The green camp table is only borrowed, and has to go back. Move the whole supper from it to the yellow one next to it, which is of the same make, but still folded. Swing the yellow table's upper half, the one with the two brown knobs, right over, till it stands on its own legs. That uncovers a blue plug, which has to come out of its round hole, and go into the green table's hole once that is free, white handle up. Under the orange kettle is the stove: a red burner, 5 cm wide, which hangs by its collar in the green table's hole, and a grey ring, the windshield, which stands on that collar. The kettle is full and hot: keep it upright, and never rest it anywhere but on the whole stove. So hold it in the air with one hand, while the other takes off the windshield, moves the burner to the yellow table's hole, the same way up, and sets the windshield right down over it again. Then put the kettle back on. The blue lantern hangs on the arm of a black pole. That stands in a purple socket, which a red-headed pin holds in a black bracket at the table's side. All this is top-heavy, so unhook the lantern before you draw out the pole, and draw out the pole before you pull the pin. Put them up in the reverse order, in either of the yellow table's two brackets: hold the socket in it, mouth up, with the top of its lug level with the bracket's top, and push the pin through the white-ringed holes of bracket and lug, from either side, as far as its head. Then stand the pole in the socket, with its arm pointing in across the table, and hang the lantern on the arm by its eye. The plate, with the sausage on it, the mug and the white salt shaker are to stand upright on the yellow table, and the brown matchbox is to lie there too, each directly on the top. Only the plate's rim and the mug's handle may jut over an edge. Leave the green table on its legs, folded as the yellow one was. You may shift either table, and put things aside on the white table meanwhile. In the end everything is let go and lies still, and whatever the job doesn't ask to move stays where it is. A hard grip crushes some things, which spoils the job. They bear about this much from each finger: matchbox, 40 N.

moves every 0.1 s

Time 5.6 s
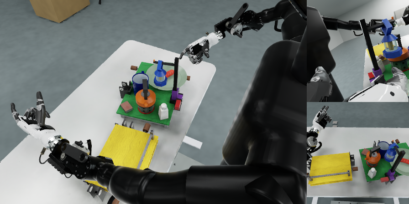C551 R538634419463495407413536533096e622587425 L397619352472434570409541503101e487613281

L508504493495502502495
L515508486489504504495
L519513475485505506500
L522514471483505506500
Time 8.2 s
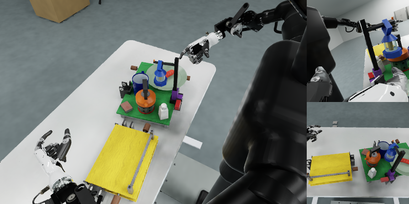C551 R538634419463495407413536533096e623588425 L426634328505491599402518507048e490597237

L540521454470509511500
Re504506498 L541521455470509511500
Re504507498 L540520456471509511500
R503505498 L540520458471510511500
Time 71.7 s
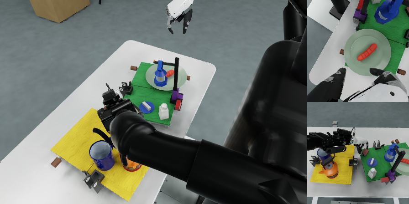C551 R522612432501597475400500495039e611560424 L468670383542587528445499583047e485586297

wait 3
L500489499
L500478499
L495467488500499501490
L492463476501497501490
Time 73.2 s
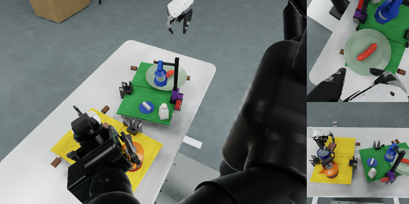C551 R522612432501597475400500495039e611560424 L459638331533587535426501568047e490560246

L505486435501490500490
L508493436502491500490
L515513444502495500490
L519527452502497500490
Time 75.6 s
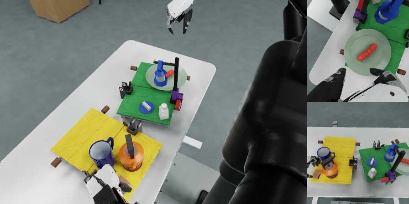C551 R522612432501597475400500495039e611560424 L472655303534587537424502565058e501567226

L502440512504507500505
L503439525507508497500
L505442535508507493500
L507455546508506491500
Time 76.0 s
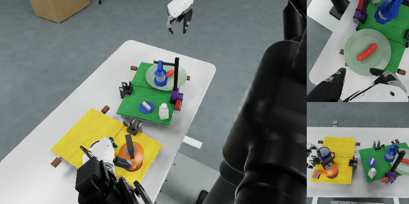C551 R522612432501597475400500495039e611560424 L475632314545579541431502572060e505565224

L509466555508506490500
L512481561507506490500
L513491564507505490500
L516502564506505490500
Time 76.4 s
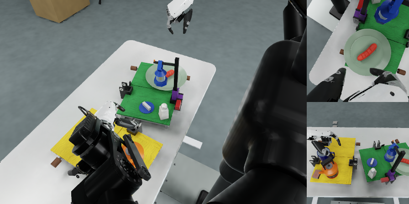C551 R522612432501597475400500495039e611560424 L480623339559565547436503577060e493560241

L515507564505504491500e470508553
L517512563504504492500e474514555
L517516562504504493500
L519517562504506495500
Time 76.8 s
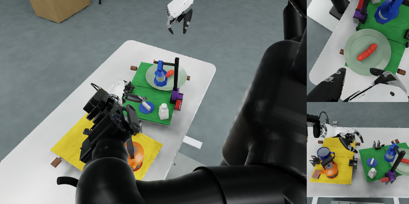C551 R522612432501597475400500495039e611560424 L485627366568555548440503580060e483565264

L520518563504506495500
L521517558503506496500
L522516552502507497500
L518511537502506497500
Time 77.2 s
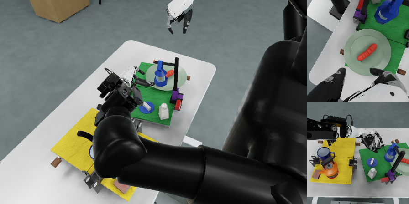C551 R522612432501597475400500495039e611560424 L493632388574550545447502585060e482573284

L514508523501504498500
L507504510
L504501504
L500500501
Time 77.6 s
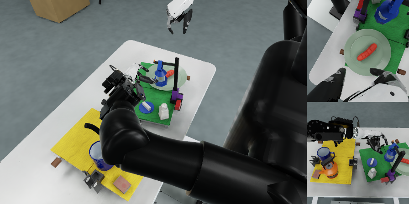C551 R522612432501597475400500495039e611560424 L495634392576549543449502586060e483576290

hold
hold
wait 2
L506503503
L512507506
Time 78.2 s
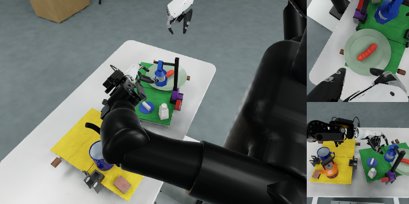C551 R522612432501597475400500495039e611560424 L496634393576548544449502586060e483577291

L517510508
L518511509
L516509508
L514508507
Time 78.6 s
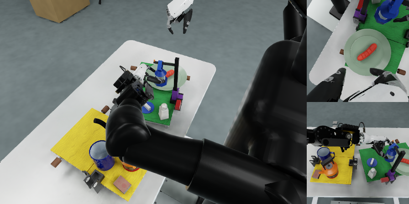C551 R522612432501597475400500495039e611560424 L503638396576548543449502586060e484579294

L507505504500501499460
L503502501500501499460
L499500500500500500462
L500500500500500500471
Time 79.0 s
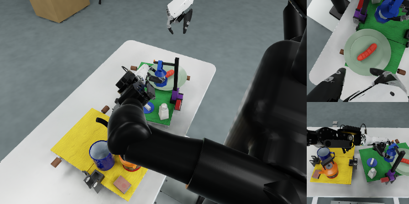C551 R522612432501597475400500495039e611560424 L504639397577548543450503587033e484579295

L500500500500500500471
L500500500500500500471
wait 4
L499494500
L499487500
L489489503
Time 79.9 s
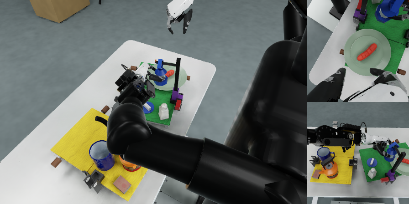C551 R522612432501597475400500495039e611560424 L504636397577547542451503587034e484579295

L481494505
L476499507
L477501506
L468504498500496501490
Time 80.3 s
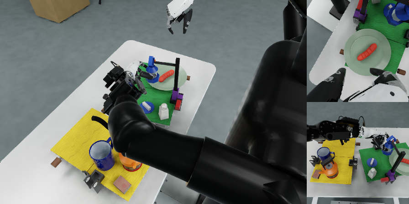C551 R522612432501597475400500495039e611560424 L494636399577548543450503586034e485580295

L460505490500492501490
L455507471500485501490
L454508457500480501490
L454509449499479500490
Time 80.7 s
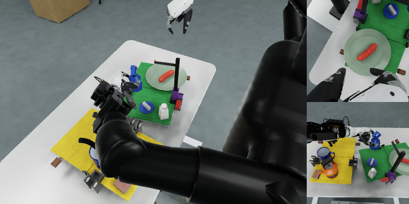C551 R522612432501597475400500495039e611560424 L477639387565549559432502573034e481579284

L454507449499478500490
L454507449499478500490
L455508449500479501490
L454509450500479501490
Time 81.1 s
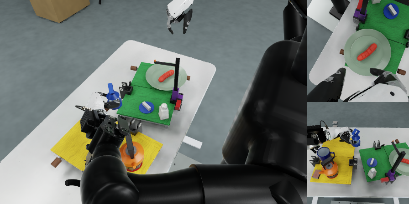C551 R522612432501597475400500495039e611560424 L458642368543549576413501549034e480577267

L455510450499478500490
L456512450499478500490
L457514451500479501490e504509473
L457519451499479501490e504512478
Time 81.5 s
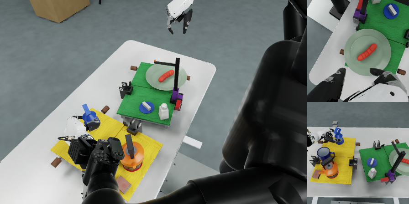C551 R522612432501597475400500495039e611560424 L440647348518550585402500520034e481579256

L458522452499478500490
L463523459500480500490
L468523465500484501490
L482525480499491501490
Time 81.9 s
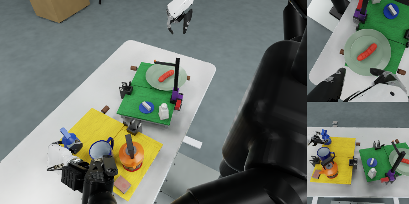C551 R522612432501597475400500495039e611560424 L425656333495551586400499495034e482585253

L493526492500496500490
L500520500
L500514499
L500505501500500500535
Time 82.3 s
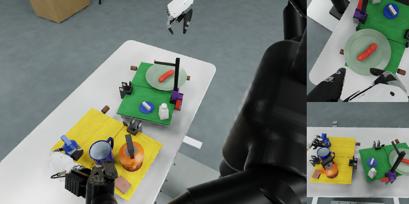C551 R522612432501597475400500495039e611560424 L424663332494550586400500493034e481590255

L500501500500500500535
L499499500500500501525
L499499500500500500507
hold
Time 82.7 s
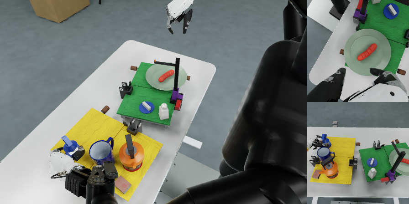C551 R522612432501597475400500495039e611560424 L424663332494550586400500493058e481590255

hold
hold
L500494491
L501489482
L502482472499501502500
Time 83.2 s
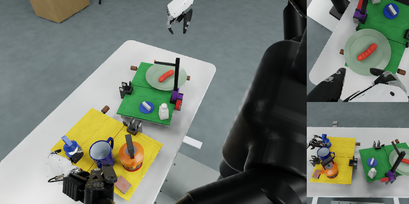C551 R522612432501597475400500495039e611560424 L425660328494550586400499493058e483587250

L503477467499502504500
L509462474498510513491
L515449482497518522491
L525450504499522523486e517484473
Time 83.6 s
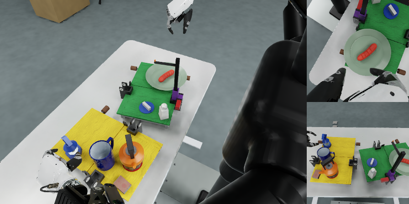C551 R522612432501597475400500495039e611560424 L430644320499552585404477513052e488578239

L532457520501524521488e511492483
L538469533502524516500
L538476538502522514500
L541480546503522513500
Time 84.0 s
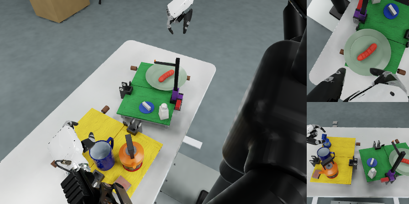C551 R522612432501597475400500495039e611560424 L446631334515552584422454543043e489577238

L541484548504522512500
L541486549504521512500
L540487549503521512500e488513522
L542488550503521512500e488515524
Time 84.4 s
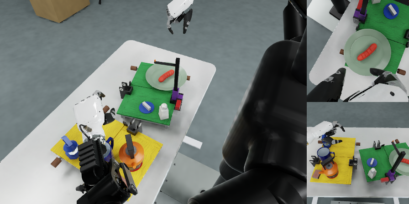C551 R522612432501597475400500495039e611560424 L463625353531552579449439560043e484579247

L541493547503520512500
L542493548502520513500
L542489549502520514500
L544488549502520514500e493508540
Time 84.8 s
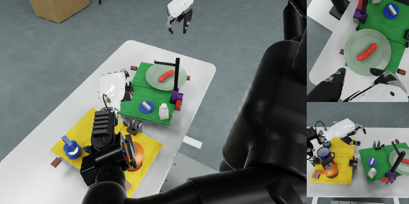C551 R522612432501597475400500495039e611560424 L479621372542558570481430569043e480582262

L545489549501519515500e496508542
L541491543500517513500
L539491539500515513500
L528492528500510510500
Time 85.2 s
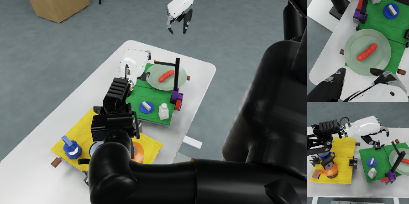C551 R522612432501597475400500495039e611560424 L494618389544566561510429569043e480583277

L520495518500507506500
L508498508500503503500
L504500503
L501500500
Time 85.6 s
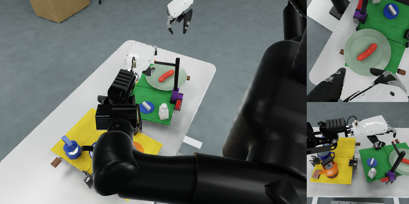C551 R522612432501597475400500495039e611560424 L498617392544567559516429569043e480582281

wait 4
L506508505
L512515510501500502500
L514518512
L512517513
